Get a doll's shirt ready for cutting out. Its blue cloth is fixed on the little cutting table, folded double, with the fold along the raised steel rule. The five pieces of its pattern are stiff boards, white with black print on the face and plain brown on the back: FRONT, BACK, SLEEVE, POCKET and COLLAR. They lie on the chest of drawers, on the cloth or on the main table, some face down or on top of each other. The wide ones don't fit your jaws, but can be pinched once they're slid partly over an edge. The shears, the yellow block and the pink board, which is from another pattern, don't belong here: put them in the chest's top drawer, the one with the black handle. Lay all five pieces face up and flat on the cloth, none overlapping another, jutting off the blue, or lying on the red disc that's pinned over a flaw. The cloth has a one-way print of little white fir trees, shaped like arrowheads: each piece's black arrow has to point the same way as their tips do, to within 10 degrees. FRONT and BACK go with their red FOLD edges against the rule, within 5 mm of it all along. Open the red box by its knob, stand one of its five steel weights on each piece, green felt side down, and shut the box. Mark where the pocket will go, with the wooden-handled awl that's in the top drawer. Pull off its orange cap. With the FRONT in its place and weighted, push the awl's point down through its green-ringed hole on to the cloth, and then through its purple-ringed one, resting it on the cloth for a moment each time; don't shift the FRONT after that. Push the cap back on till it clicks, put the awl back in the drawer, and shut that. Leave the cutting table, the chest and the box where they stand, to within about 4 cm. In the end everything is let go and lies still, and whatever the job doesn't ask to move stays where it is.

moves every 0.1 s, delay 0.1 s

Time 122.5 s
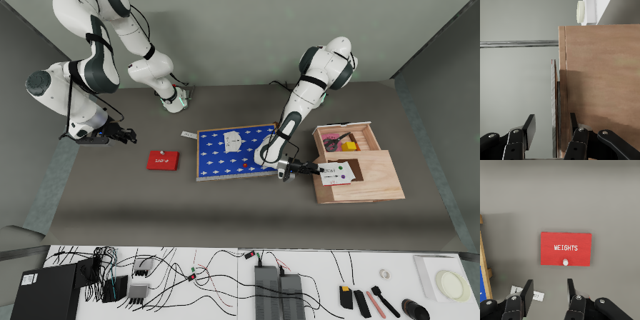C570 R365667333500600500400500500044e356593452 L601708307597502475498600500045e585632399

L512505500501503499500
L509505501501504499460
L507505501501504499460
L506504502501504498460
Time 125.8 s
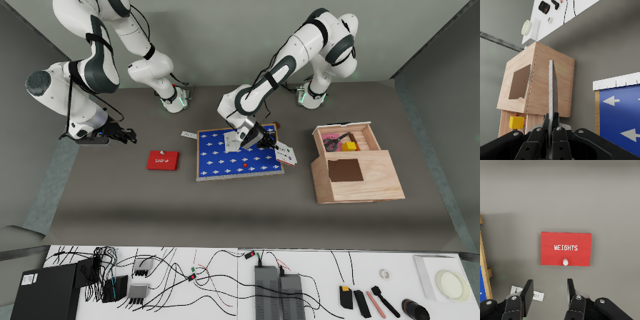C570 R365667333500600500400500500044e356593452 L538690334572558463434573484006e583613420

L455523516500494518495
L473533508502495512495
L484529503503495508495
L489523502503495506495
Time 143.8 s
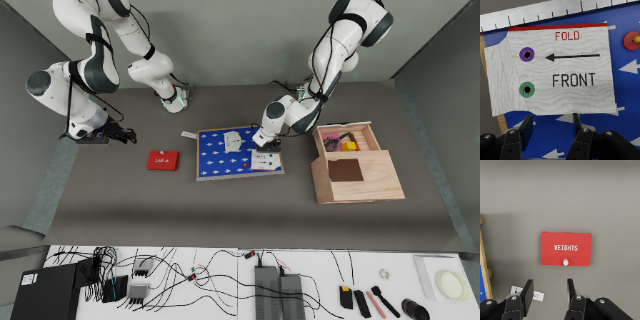C570 R365667333500600500400500500044e356593452 L533717343500600499401501511051e607600424

L605477481501530501500
L594478488502531501500
L586478491502532502500
L584476492502532502500
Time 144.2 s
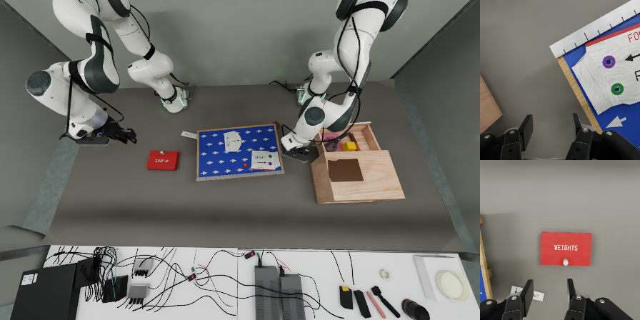C570 R365667333500600500400500500044e356593452 L566712332502600498409502541051e615596431

L584475492502532502500
L585474491502532502500
L584474491502532502500
L582474490502532503500
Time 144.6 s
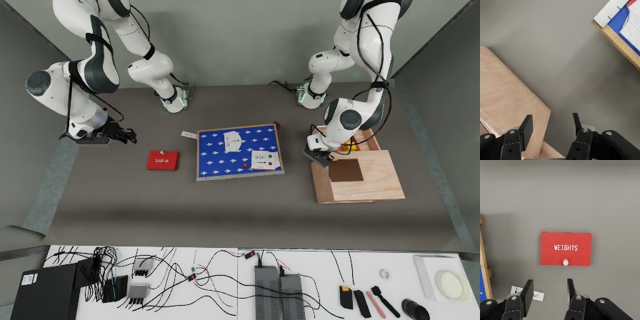C570 R365667333500600500400500500044e356593452 L594708325503600498427503568051e619595434

L580474488503532503500
L578472485503532504500
L577472482503532504500
L576474479503532504500
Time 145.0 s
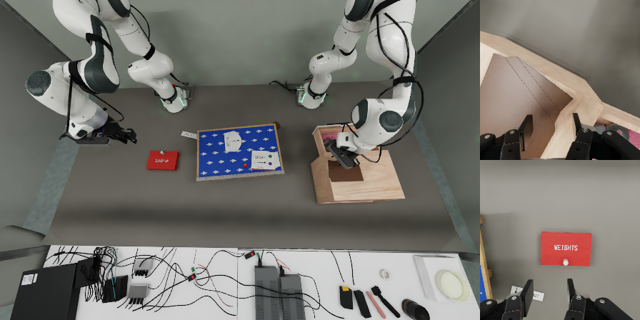C570 R365667333500600500400500500044e356593452 L623703320504600498453503588051e624594434

L575479476503532505500
L575483473503532505500
L559500475503526505500
L543515479502520505500
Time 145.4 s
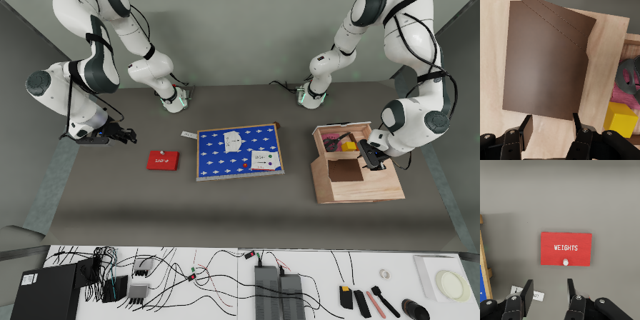C570 R365667333500600500400500500044e356593452 L648698315504600498482502598051e629596430

L519520485502513504500
L504518490501508504500
L497507492500505503500
L496496494500504502500
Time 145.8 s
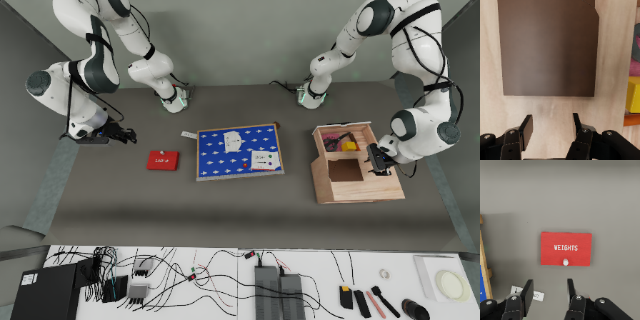C570 R365667333500600500400500500044e356593452 L657706312501600501492500600051e634599424

L497490495500504502500
L497488495499504502500
L496489496500504502500
L496490497500503502500
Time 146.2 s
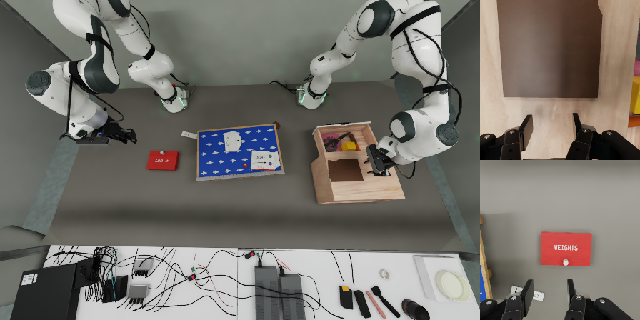C570 R365667333500600500400500500044e356593452 L657706311501600500494500600051e634600423

L496492498
L496494500
L497497501
L497499501
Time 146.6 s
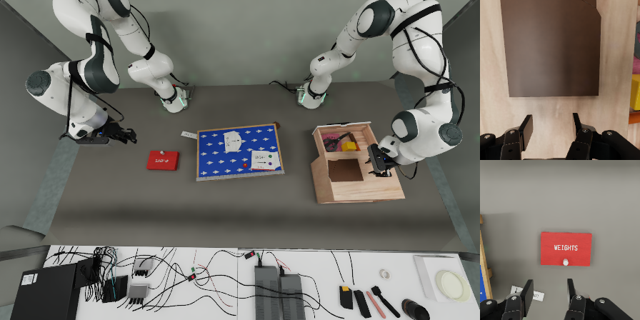C570 R365667333500600500400500500044e356593452 L657704310501600500496500600051e634600423

L498500501
L498501501
hold
hold
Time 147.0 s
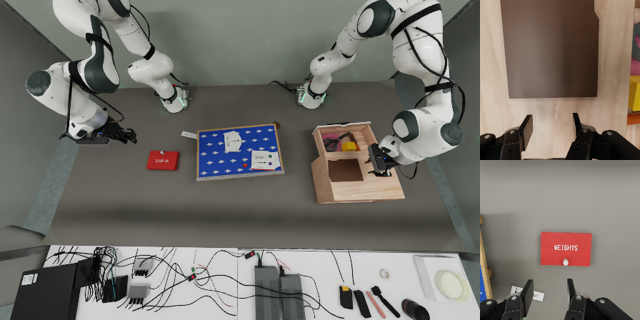C570 R365667333500600500400500500044e356593452 L656704311500600500496500600051e634600423

hold
L499505500
L498510500
L498515499
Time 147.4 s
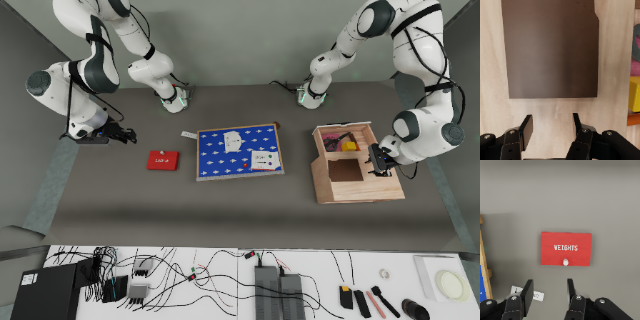C570 R365667333500600500400500500044e356593452 L656704311499600500496500600051e634600423

L498519499
L499518498
L500515498
L500512498
